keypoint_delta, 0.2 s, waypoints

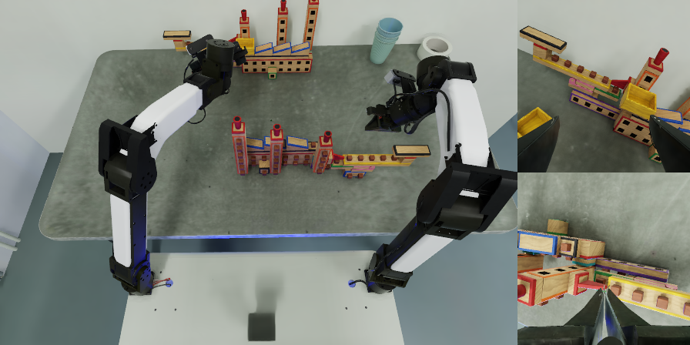R 273 630 470, -46 86 22, 89 44 14, 0. L -126 602 709, -13 37 92, 91 -31 26, 72. Camera 823, -1 88 48, 100 1 0

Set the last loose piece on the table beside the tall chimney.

R500500500500500500500500500 L479518514516522492499504500
